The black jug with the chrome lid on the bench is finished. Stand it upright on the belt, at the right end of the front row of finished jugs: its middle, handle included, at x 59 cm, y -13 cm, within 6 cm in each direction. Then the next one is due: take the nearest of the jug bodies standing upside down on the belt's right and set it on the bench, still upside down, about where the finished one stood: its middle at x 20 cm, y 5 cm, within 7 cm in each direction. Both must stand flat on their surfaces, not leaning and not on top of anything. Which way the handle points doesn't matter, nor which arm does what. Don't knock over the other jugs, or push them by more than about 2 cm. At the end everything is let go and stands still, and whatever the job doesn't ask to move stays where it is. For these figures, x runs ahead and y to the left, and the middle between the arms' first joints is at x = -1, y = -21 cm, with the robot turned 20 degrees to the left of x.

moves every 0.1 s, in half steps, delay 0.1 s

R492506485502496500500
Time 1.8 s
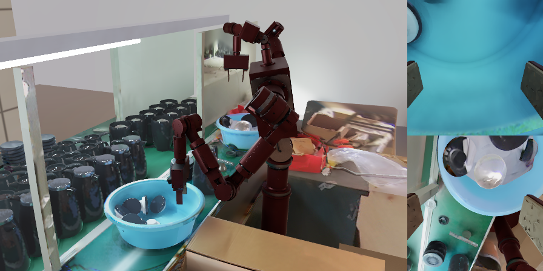C520 R545614797500600502599500488074e594557841 L478682576501600498511502599074e519663556

R486512470502492500500
R472522445504482501500
R461532423506474501500
R454538401508468501500
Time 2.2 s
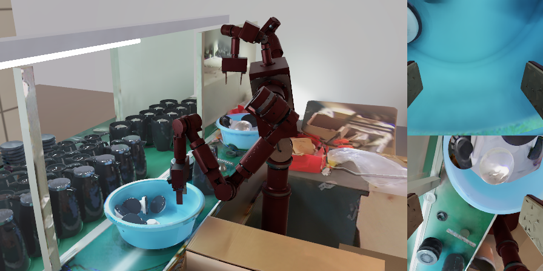C520 R539618786498600505600502501074e583547835 L478682576501600498511502599074e519663556

R447542390508464501500
R446544386508460503500
R448542384511456505500e376436378
R452540383511452507500e389452368
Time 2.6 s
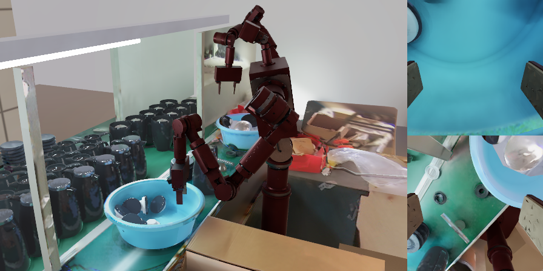C520 R528627761493599511595503531074e558533815 L478682576501600498511502599074e519663556

R452540383509450509500
R453538379508444513500
R457538377508438515500
R462534384506434517500
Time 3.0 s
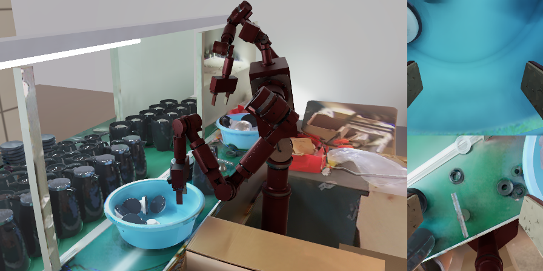C520 R517634734477597512572509569074e539528788 L478682576501600498511502599074e519663556

R467528391504434518500
R473522403503434520500
R478520410501434522500e489502437
R483516418501434522500e496502452
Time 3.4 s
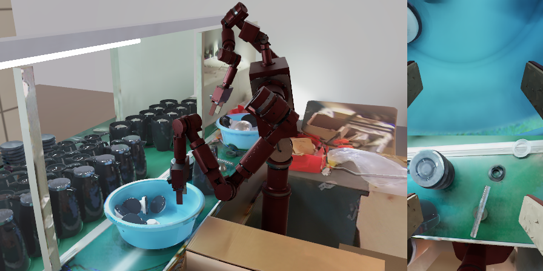C520 R511640711460592497526515595074e531529770 L478682576501600498511502599074e519663556

R486512425501434522500
R491510431499434520500
R493508434499434520500
R493506434497434523500
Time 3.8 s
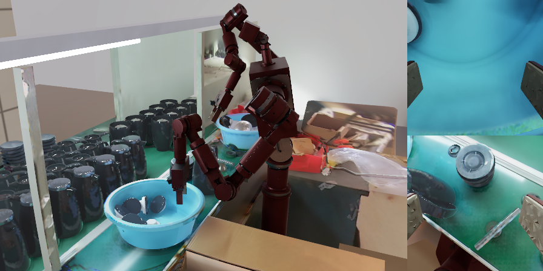C520 R508641695452584473472514595074e529531765 L478682576501600498511502599074e519663556

R493506434497434523500
R495508434497434521500
R495508432497436521500
R494506438498444518500
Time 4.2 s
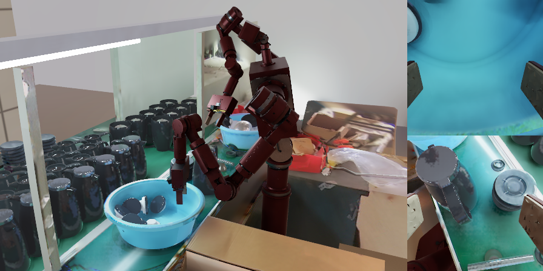C520 R508643679459575448426507567074e525536765 L478682576501600498511502599074e519663556

R494506444498450516500
R495506460498466512500e480524505
R497504476499480506500e485520506
R496502488498490502500
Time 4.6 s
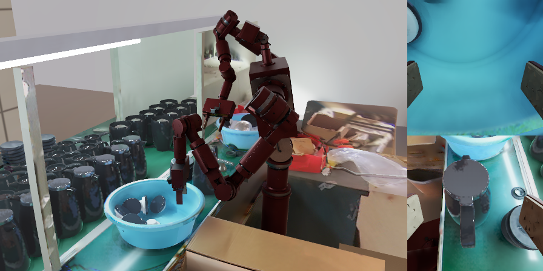C520 R509644669469571437410499543074e521540765 L478682576501600498511502599074e519663556

R496502501
R496500503
R494500503
R494500503
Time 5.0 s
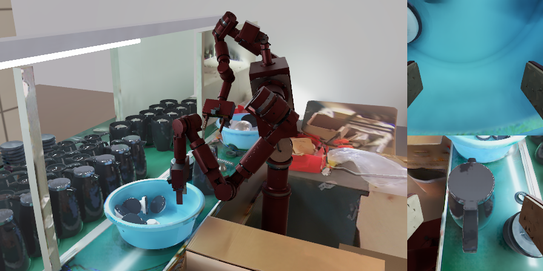C520 R508644669470571436409499542074e520541765 L478682576501600498511502599074e519663556

R496500503
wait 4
R500516498504500497479
R499532496506500497479
R503560492510498497494
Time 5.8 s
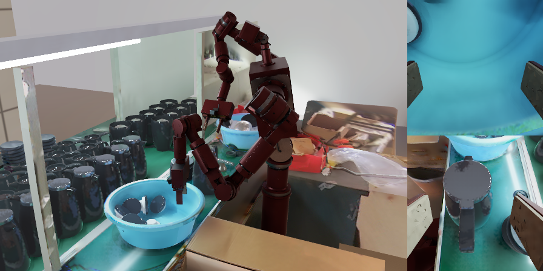C520 R508647669470572438409500543055e519543762 L478682576501600498511502599074e519663556

R503586490513496494500
R500580488509496495494e462568471
R500568486506498497494e458576490
R498548486
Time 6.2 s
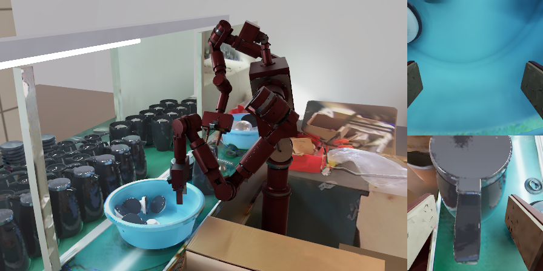C520 R507663666474577443409499541050e513553756 L478682576501600498511502599074e519663556

R498532488
R499516494e487530506
R502504498e491518511
hold
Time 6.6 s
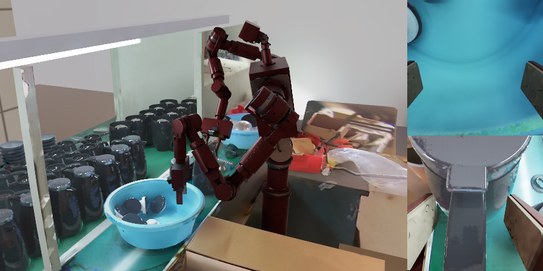C520 R507668664474578443408499540050e510560755 L478682576501600498511502599074e519663556

hold
hold
R500500500500500500460
R500500500500500500460
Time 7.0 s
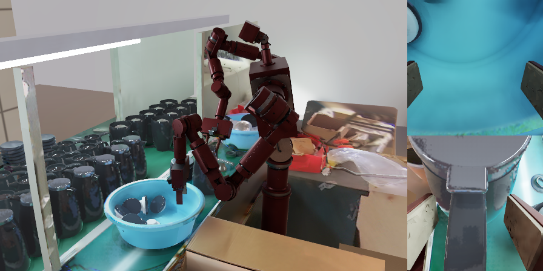C520 R507668664474578443408499540024e510561756 L478682576501600498511502599074e519663556

R500500500500500500477
R500500500500500500478
R500500500500500500478
R500500500500500500478
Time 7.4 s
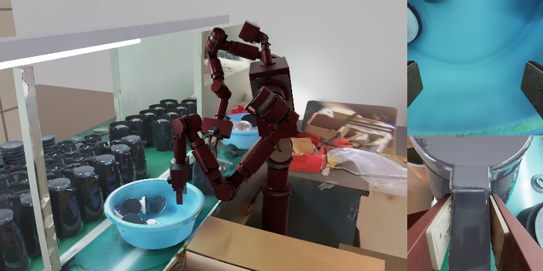C520 R507668664474578443408499540023e510560756 L478682576501600498511502599074e519663556

R497486496500502500490
R493474491498504500490
R485448480496508501490e509480509
R482424470496510503490e513468508
R474410475494516503490
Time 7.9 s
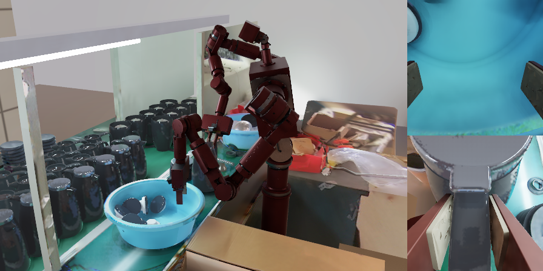C520 R505658661471577444411500545023e512555756 L478682576501600498511502599074e519663556

R471400482494522503490
R470418504495528505490
R473440524495532505490e509482519
R473462552497538506490e503494524
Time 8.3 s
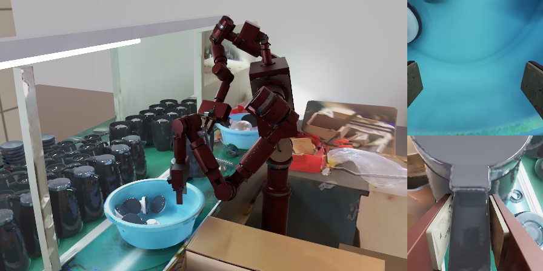C520 R499642662458575449422499563023e517547758 L478682576501600498511502599074e519663556

R469476571495544507490
R447486586497552506490
R428492593499562506490
R413496590501566506490
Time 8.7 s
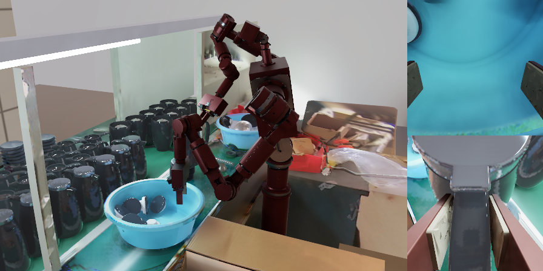C520 R488638681437571469455500590023e517546759 L478682576501600498511502599074e519663556

R407500585501566504490
R400504582499566504490e476538487
R398506579501566504490e470552486
R397514575501566504490
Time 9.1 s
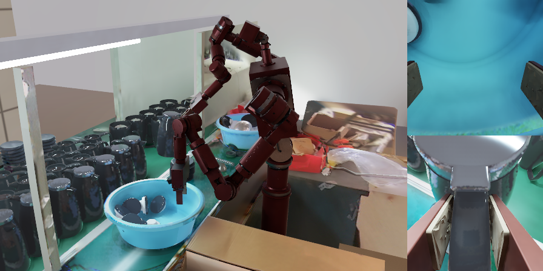C520 R466639699428569505506499600023e515551756 L478682576501600498511502599074e519663556

R399518574501564504490
R413540560501550504490
R424558551501538504490e469590482
R444568534503522504490e471594492
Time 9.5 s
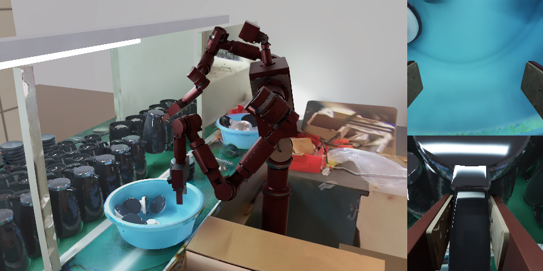C520 R446647712434567533544499590023e510565751 L478682576501600498511502599074e519663556

R459574522503512504490
R475558511
R488538502
R492516503e495528507
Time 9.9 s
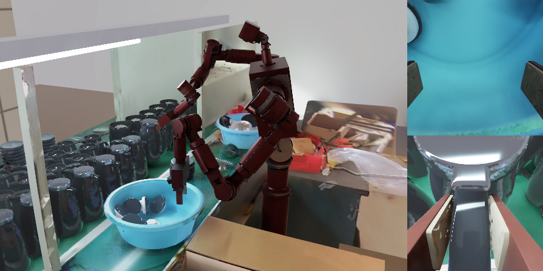C520 R440659716435566537549499587023e506578750 L478682576501600498511502599074e519663556

Re495518509
hold
hold
hold
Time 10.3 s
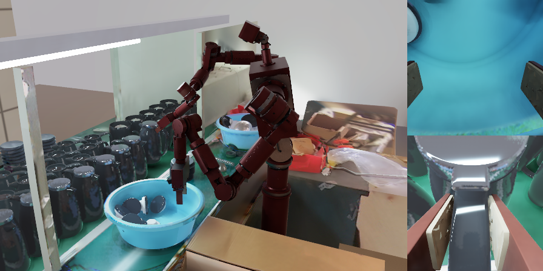C520 R440660715435566537549499587023e506581750 L478682576501600498511502599074e519663556

hold
R500510500
R500522500
R500526498
R500526500e495540509
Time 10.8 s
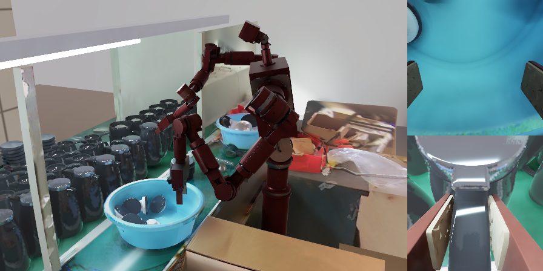C520 R440663716435566538549499587023e505584750 L478682576501600498511502599074e519663556

R500520500e495540511
R500518500
R500508500
R500502500
